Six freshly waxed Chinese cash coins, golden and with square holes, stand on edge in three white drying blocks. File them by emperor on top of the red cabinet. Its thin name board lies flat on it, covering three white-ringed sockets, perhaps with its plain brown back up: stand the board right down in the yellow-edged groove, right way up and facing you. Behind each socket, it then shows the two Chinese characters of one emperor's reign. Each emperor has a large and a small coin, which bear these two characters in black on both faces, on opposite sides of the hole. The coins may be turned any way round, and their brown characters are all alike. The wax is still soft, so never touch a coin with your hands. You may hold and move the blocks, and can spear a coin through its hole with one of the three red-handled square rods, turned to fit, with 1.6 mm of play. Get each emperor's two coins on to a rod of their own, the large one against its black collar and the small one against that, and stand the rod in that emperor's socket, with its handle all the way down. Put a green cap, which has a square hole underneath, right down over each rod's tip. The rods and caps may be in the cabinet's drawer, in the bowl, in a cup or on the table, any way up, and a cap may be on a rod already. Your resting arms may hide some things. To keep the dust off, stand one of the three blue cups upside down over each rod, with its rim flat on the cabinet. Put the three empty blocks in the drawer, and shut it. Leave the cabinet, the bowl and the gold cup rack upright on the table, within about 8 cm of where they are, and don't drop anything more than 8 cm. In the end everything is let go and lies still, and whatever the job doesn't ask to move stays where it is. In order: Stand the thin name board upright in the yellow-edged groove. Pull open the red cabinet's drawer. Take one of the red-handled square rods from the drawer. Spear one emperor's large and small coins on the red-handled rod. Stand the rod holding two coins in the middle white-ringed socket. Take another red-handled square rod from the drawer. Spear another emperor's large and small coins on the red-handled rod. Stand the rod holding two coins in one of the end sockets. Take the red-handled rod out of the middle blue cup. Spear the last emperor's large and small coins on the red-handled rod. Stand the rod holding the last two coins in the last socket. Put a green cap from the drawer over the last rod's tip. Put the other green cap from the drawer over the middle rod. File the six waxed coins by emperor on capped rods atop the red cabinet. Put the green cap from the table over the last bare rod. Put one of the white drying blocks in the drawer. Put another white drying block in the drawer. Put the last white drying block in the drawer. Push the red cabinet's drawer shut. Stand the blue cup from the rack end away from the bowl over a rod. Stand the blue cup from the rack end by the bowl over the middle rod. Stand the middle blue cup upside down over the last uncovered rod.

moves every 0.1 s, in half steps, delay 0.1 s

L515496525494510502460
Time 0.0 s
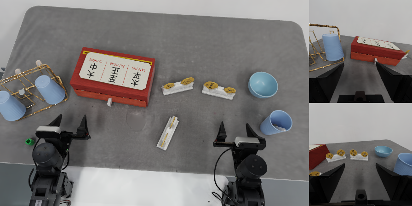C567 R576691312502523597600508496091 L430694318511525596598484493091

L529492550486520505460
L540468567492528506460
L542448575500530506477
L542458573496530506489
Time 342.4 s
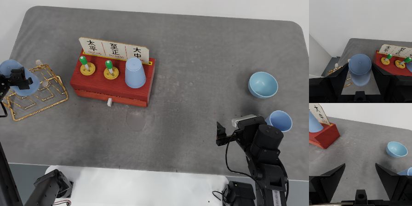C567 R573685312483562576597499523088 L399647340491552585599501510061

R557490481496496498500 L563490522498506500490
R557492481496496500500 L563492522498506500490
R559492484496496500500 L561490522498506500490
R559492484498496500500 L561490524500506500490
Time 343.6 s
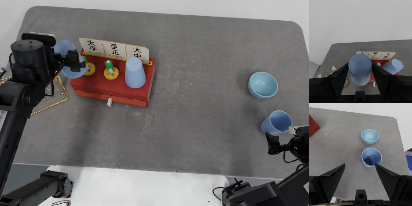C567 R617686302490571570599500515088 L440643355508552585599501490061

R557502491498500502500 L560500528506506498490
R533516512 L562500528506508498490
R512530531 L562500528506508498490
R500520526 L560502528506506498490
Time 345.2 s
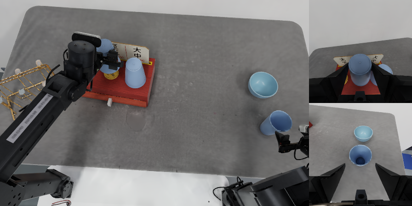C567 R623691306489571569599501515088 L462655364518549586598500480061

L498512500
L500504500
hold
hold
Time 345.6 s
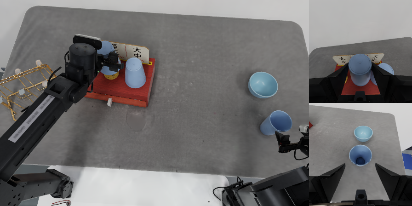C567 R623691305489571569599501515088 L462656364518549586598500480061

hold
L498516498500500502490
L500534498500500504490
L500544498500500506490
L502544498
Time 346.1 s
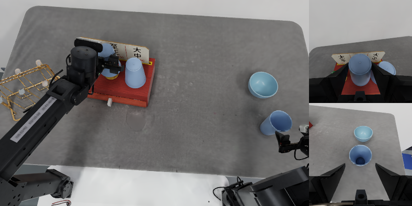C567 R623691306489571569599501515088 L462662363517549585598501480061

L500540500
L500534502
L500528504
L500522504
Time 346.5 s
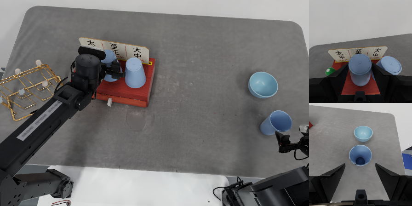C567 R623691306489571569599501515088 L462669363517549586598502480061

L500518502
L500518502
L498520502
L498514500
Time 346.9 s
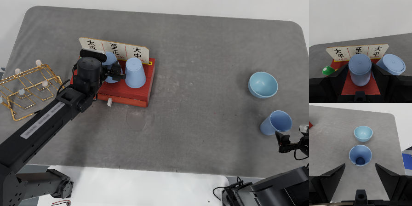C567 R623691306489571569599501515088 L462671363517549586598502480061

L500512500
L500516502
L498514502
L498510502
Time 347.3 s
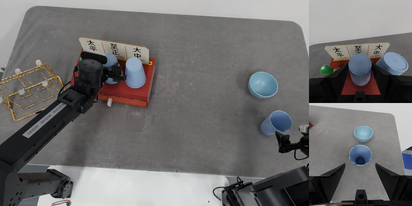C567 R623691306489571569599501515088 L462673363517549586598502480061

L500504502
L500504500
L498506500
L498506500
L498504500
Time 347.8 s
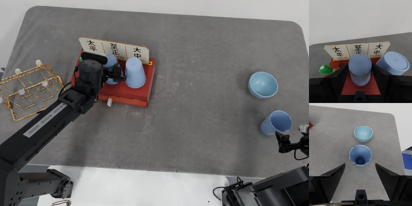C567 R623691306489571569599501515088 L462673363517548586598502480061

hold
hold
hold
R499514518 L500502500498500502518
R496528534502502500500 L500502500498500502518
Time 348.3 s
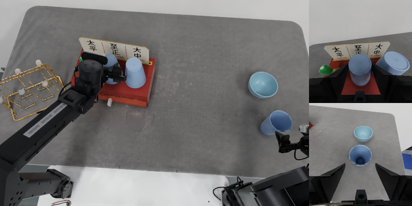C567 R622691307489571570599500516088 L462673363517548586598502480064

R498538538 L500502500498500502513
R502536534
R504534532 L497486484
R504534532 L494480466
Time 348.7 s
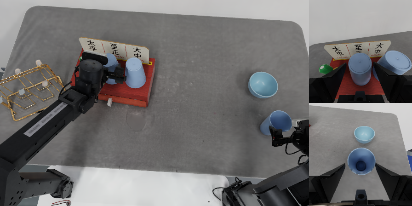C567 R621697314488570570599501516088 L462673362516550585598503480077

R505524518 L496484472
R506514508 L496492474
R504512504 L494494470
R502512506 L494488470
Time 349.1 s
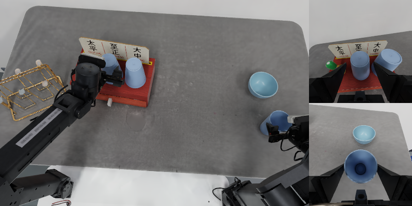C567 R621700317489570571599501515088 L461669356516549586598504479077

R504510502 L495494482
R504508500 L497498484
R504506498 L497496482
R504506498 L497494482
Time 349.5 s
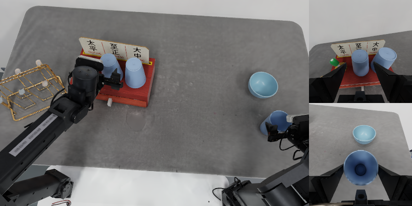C567 R621701317489570571599501515088 L460668354516549586598504479077

R504506498 L497496484
R504506498 L497498484
R502506498 L497496484
R500504500 L497496488
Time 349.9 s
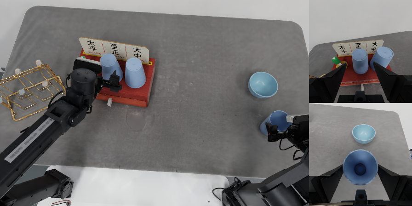C567 R621701317490571570599500514088 L460666351516549586598504479077

R500502500500500500469 L498500492
R500500500500500500469 L498502496
R500500500500500500478 L500502496
R500500500500500500478
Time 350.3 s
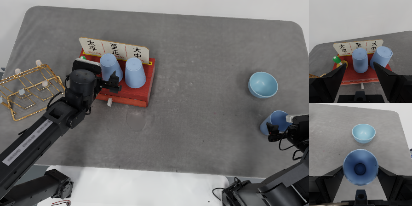C567 R621701317490571570599500514080 L460666350516549586598504479077

R500500500500500500478
hold
hold
hold
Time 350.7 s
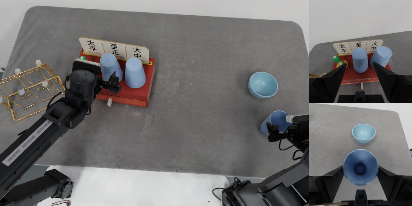C567 R621701317490571570599500514080 L460666350516549586598503479077

hold
R500500500500500500514
R500500500500500500510
R500500500500500500507
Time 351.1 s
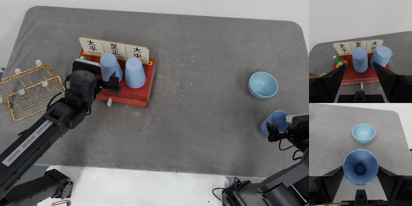C567 R621701317490571570599500514087 L460666350516549586598503480077

hold
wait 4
R500506500
R500512502
R500510502
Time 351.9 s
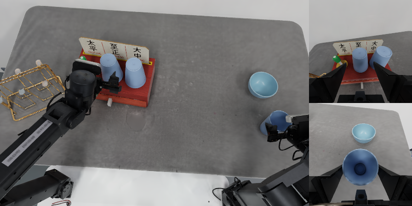C567 R621703317489571570599501514088 L460666350516549586598503480077

R502510502
R502512502
R500510502
R500504502500500500467
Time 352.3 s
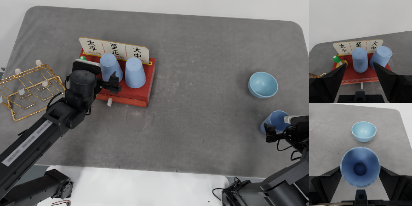C567 R621705317489571570599501514088 L460666350516549586598503480077

R500500502500500500467
R502500500500500500479
R500500500500500500480
R500500500500500500481
R500500500500500500481
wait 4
R496470502 L507500490499502486500
R492442502500500502490 L515498481498504474500
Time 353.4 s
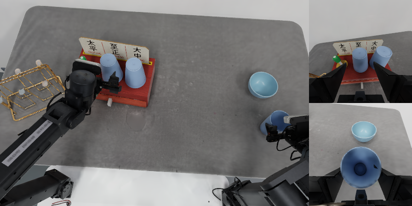C567 R621702317490571570599500514074 L460667349518549585598499480077

R490442501 L519494483500506474500
R466462502501500516490 L523494483500508470500
R440472506502502528490 L525494478500508464500
R425468511506502534490 L528492474499508458500
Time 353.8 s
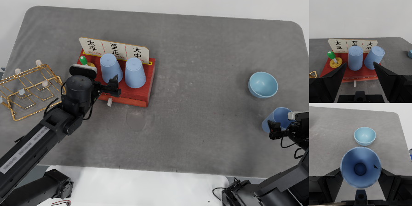C567 R616695318486570570599507513074 L463667345529546584596483476077

R423470513506502536490 L530490474499508458500
R423474511506502538490 L530492474499508458500
R421472511506504538490 L530490474499508456500
R423470511506504536490 L530488474499508456500
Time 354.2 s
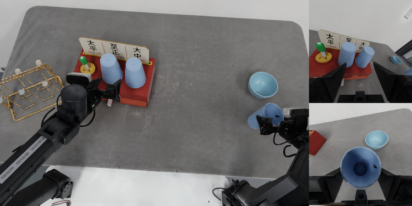C567 R600690320471563572595530512074 L468666339544536582585455474077

R425470511506504536490 L530488472501510456500
R427470514506504536490 L530488472501510458500
R427468514506502536490 L530486472501510458500
R427466514506502534490 L530484472501508456500
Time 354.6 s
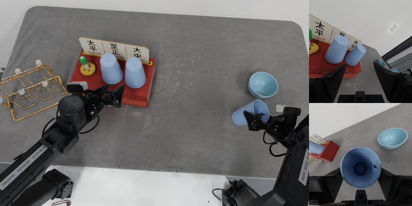C567 R586686322460554574586550510074 L473666334556524579570434471077

R427466514506504534490 L528486472499508456500
R429466514506504536490 L526484472499508456500
R431466516506504536490 L526484472501508456500
R431466516508504535490 L526484472501510456500
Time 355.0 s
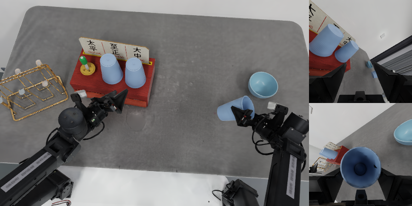C567 R574682323451545575575566509074 L478666329563511577551420470077

R431464514508504535490 L526482472501508458500
R435462516506506534490 L526482472501508458500
R437462516506508532490 L522484473501506456500
R437462516506508532490 L521484479501506458500
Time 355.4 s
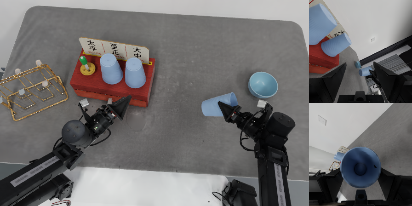C567 R559677325444532576559580510074 L483665323568495573527409469077

R437462518508508535490 L523480483502506462500
R439460518508508535490 L532476508504502474500
R439458518508508535490 L538476530503500486500
R439458516508508535490 L524480526502500494500
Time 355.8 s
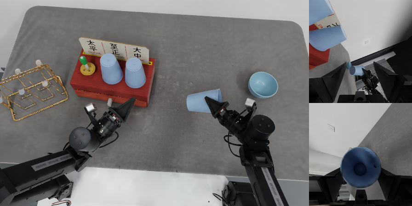C567 R546673327440519578541591510074 L489663325567484572511406468077

R439458516508510535490 L509490509
R439456516510510535490
R441454516510510535490
R443454517510510537490
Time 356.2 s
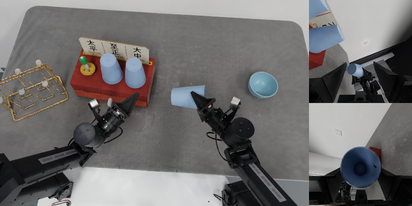C567 R532669329439506579522597510074 L490662326567483572510406468077

R443454517510510537490
R469462510511508525490
R473460508511506523490
R467464510509506525490
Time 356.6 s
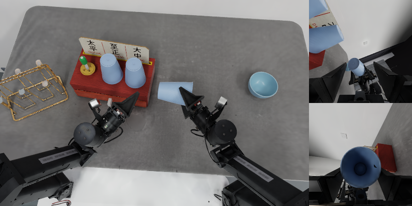C567 R523665331442495581507599511074 L490662326567482572510406468077

R463466508507504524490
R484470507507506516490
R488472505507506514490
R486476505505504512490
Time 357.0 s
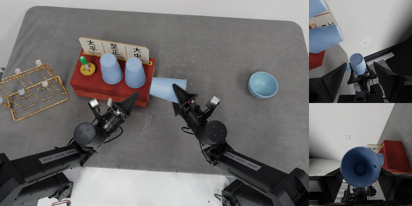C567 R517663333444488582496599512074 L490662326567482572510406468077

R484476505505502512490
R488478503505504512490
R490482503505504510490
R490482503505504510490
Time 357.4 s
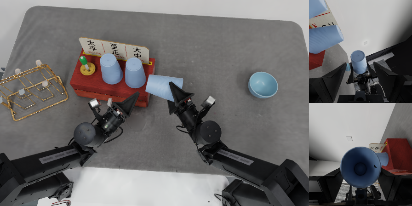C567 R513661333446484583491599513074 L490662326567482572510406468077

R490480503505502510490
R490480503505502510490
R496484502504502506490
R502488500
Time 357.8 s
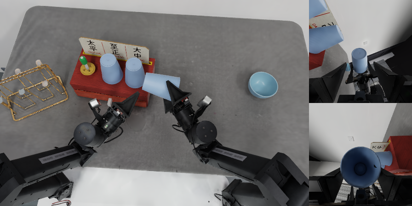C567 R511660333446482582488598514074 L490662326567482572510406468077

R504488500
R504490500
R504492502
R502494502
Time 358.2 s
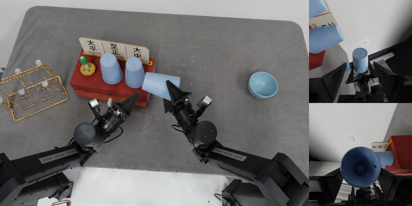C567 R511659333447481582487598514074 L490662326567482572510406468077

R502494502
R502496500
R502496500
hold
hold
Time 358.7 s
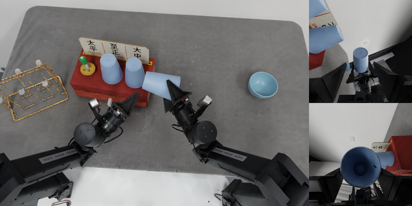C567 R512659334447480583487598515074 L490661326567482572510406468077

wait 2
L511492517500502502500
L522484533498504502500
L519492525498506502500
L519502519496504502500
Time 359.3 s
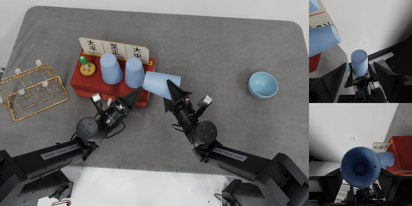C567 R512659334447480583487598515074 L493659330568483571510406467077

L523502519
L519498517
L515500515
L515500515
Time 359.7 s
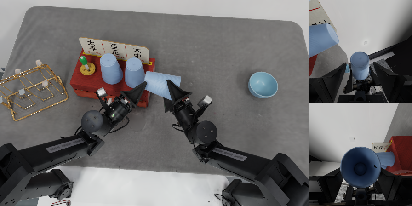C567 R512659334447480583487598515074 L496658333568483571510406467077

L513502515
L511502513
L511502511
L508502506
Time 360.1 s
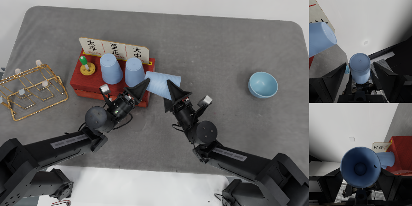C567 R512659334447480583487598515074 L499658336569483571510406468077

L508502506
L509502509
L508504506498500500466
L502504504498500500466
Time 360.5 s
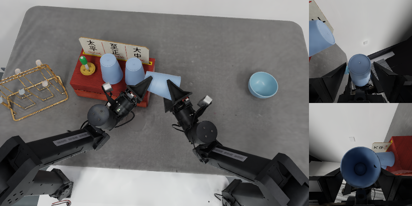C567 R512659334447480583487598515074 L500658337569483571510406468063

L500502502498500500479
L500502500498500500483
L500502500498500500483
L500504502498500500483
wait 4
R500500500500500500516
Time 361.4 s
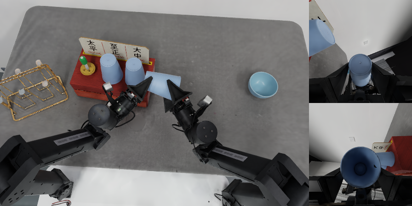C567 R512659334447480583487598515074 L500658337569483571510406468061

R500500500500500500516
R498500500500500500512
L500494498
L498492498
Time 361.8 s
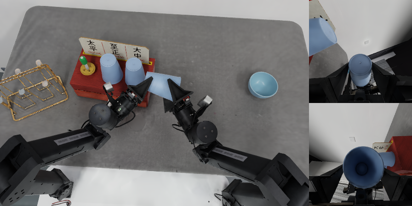C567 R512658333447480583486598516088 L500659337569485571511405469061

L498494500
L500494500
L500496498
hold
R515508477
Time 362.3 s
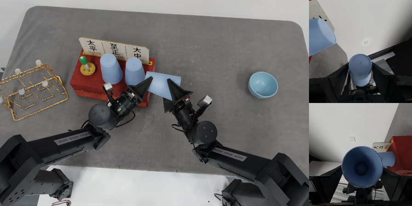C567 R512659333447480583487598515088 L500658337569484571510406469061

R529514456
R533514448 L481478509503500512490
R531510452 L461458520506500526490
R524508463 L463460520506500526490
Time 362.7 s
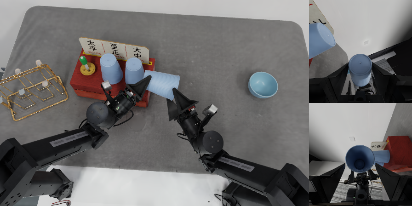C567 R517661325447480583487598515088 L496652339569485571516407466061

R513504481 L467474518504502532490
R504502494 L463476520502504536490
L465472516504504530490
L463476516504504532490
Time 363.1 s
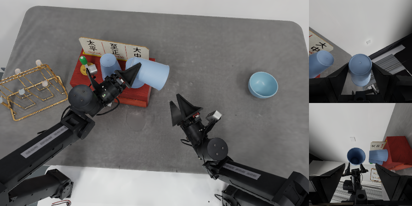C567 R518661322447480583487598515088 L487644344571497570534414462061

L457478521504502536490
L465480516504502528490
L463486516504504530490
L455486521506504536490
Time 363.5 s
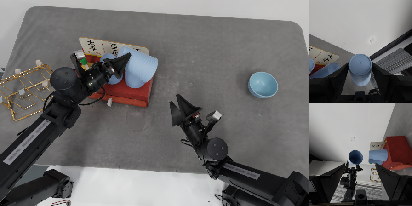C567 R519662322447480583487598515088 L479638348571508570549424458061

L442482529510502541490
L442492527507502545490
L442502527507504545490
L442502527507504545490
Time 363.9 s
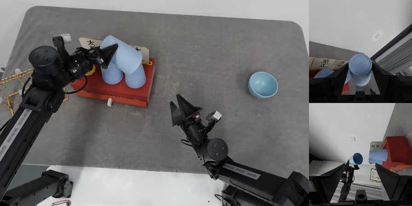C567 R519662322447480583487598515088 L468635353568519571566440454061

L442506527507504543490
L444510525507504543490
L444518525508504541490
L444524525508502541490
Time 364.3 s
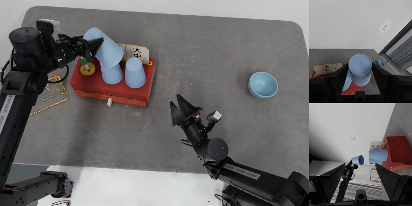C567 R519662322447480583487598515088 L457635359561533572578462451061

L444530525508502541490
L442534527508502541490
L444538527508502539490
L446540527508502537490
